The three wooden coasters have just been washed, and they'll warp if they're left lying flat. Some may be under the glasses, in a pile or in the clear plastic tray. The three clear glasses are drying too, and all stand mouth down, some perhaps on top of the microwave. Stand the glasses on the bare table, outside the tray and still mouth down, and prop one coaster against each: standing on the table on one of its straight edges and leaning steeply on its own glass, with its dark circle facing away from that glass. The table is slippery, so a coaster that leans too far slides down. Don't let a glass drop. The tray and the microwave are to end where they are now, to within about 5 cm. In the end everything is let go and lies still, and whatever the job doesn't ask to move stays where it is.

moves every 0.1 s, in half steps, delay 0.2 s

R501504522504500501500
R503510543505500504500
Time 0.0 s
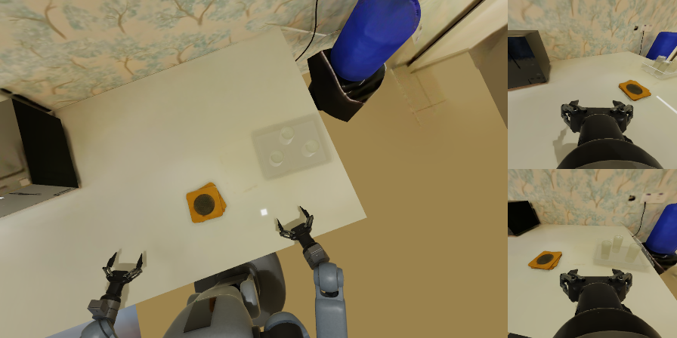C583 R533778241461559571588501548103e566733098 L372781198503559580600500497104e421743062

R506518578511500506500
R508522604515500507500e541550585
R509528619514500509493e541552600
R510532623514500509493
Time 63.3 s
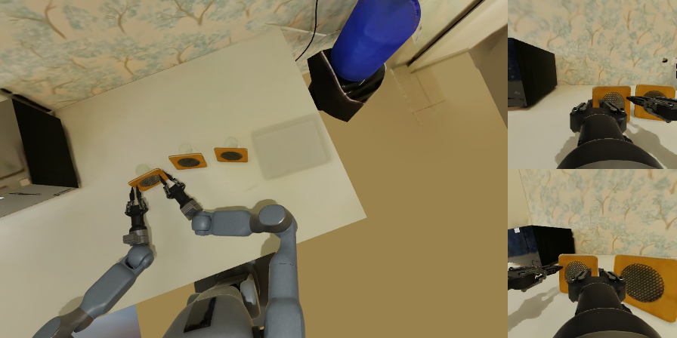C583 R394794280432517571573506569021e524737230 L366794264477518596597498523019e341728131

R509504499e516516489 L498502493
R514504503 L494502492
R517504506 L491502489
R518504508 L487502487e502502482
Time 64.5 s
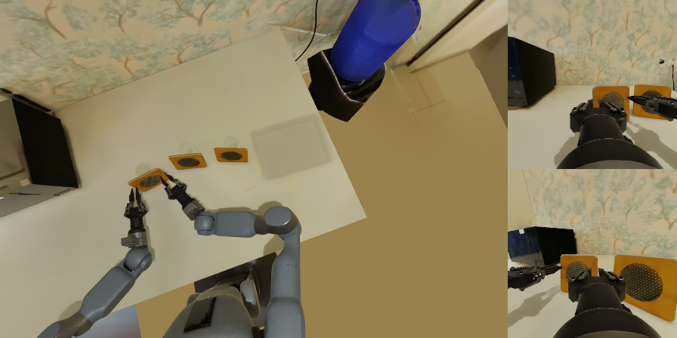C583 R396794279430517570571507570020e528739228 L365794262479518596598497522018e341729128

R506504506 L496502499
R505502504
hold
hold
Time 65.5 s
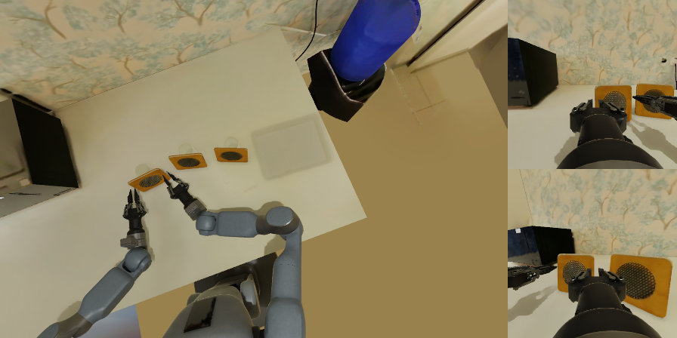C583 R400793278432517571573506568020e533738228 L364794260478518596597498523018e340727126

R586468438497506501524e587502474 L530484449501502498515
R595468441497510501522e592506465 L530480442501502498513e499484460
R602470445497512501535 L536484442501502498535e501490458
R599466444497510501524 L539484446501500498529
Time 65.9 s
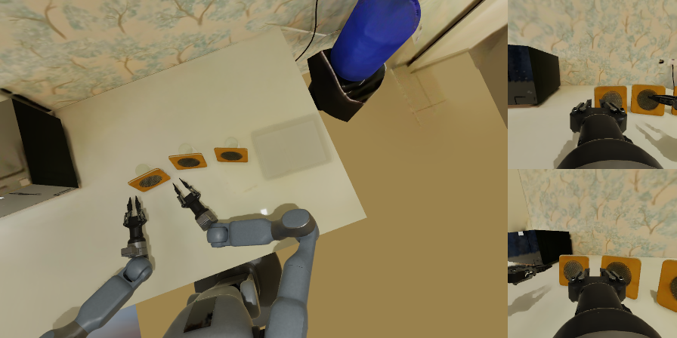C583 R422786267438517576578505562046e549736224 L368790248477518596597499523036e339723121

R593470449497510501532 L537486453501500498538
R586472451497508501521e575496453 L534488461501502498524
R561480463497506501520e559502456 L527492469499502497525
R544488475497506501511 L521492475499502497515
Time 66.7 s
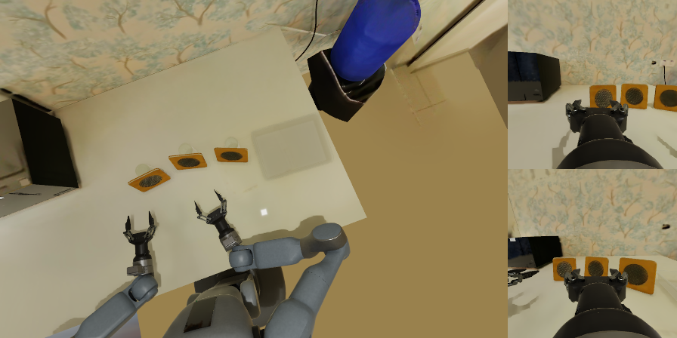C583 R445779256445517582583506555090e568735214 L375787236478518596597499523089e339720114

L506498500
L506496502
L504498501
hold
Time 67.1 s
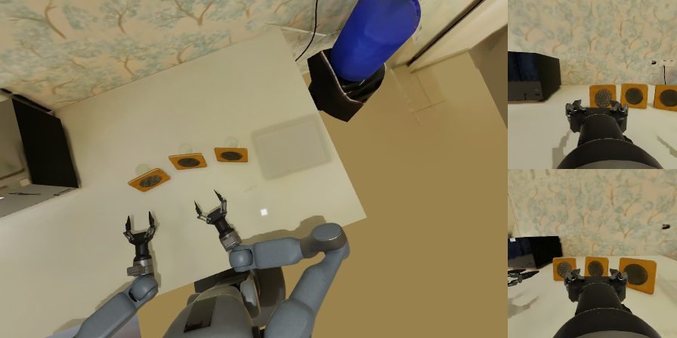C583 R445779256445517582583506555090e568735214 L376787236478518596597499523089e340721113

hold
hold
hold
hold
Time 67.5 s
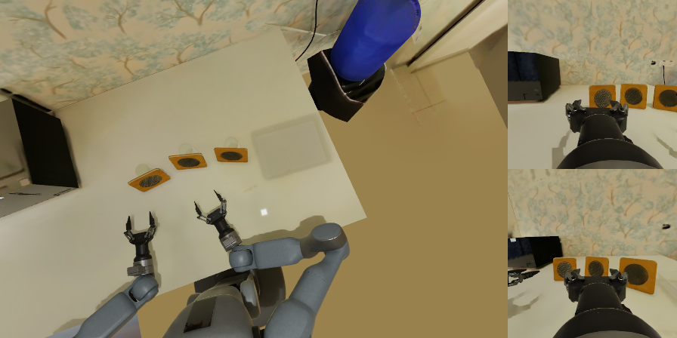C583 R445779256445517582583506555090e568735214 L376787236478518596597498523089e340721113

hold
hold
hold
hold
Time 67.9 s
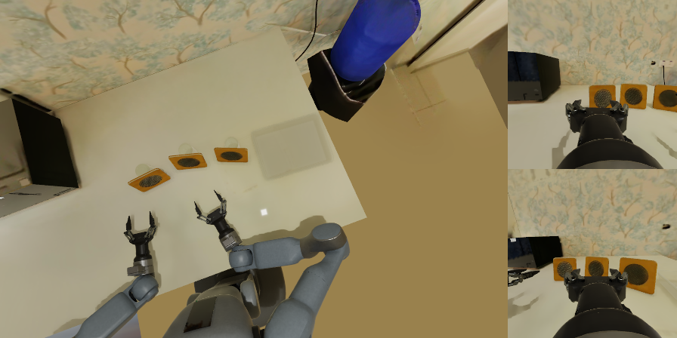C583 R445779256445517582583506555090e568735214 L376787236478518596597498523089e340721113

hold
hold
hold
hold
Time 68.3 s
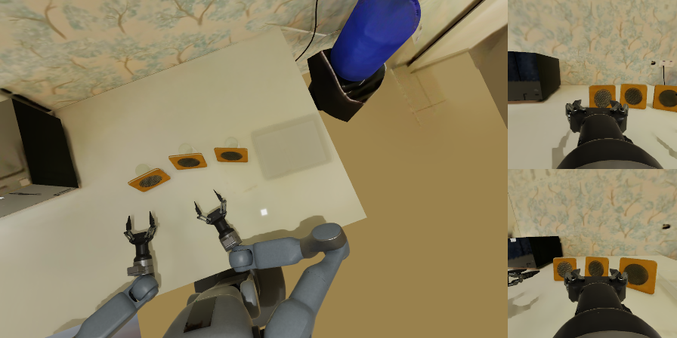C583 R445779256445517582583506555090e568735214 L376787236478518596597498523089e340721113

done
